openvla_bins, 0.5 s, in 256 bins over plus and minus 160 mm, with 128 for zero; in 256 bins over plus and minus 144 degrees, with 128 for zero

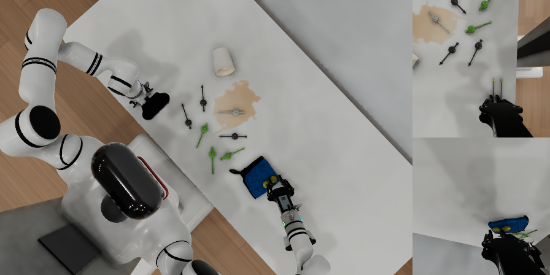R 232 145 1274, -19 -69 70, -97 25 -1, 29. L -216 -135 1320, 0 6 100, -71 70 -4, 13. Camera 1321, 0 -7 -100

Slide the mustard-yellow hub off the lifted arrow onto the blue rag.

128 128 128 128 128 128 113 129 128 128 128 128 128 55
